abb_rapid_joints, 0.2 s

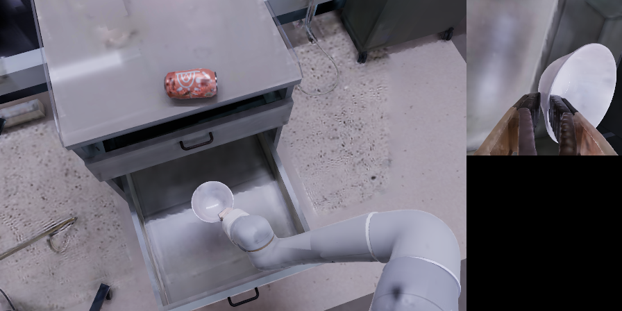R joints -20 30 60 123 -86 32 -5, 480 -65 -291, 52 17 -84, 80 25 55, 7. Camera 244 3 829, 34 -14 -93, -38 -93 0
MoveAbsJ [-20.3,30.2,60.0,123.3,-85.8,32.1,-5.1], vmax, fine, tool0;
g_MoveTo 7.4;

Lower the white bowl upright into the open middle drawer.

MoveAbsJ [-22.5,42.2,61.8,121.9,-97.7,37.7,-0.4], vmax, fine, tool0;
g_MoveTo 0.0;
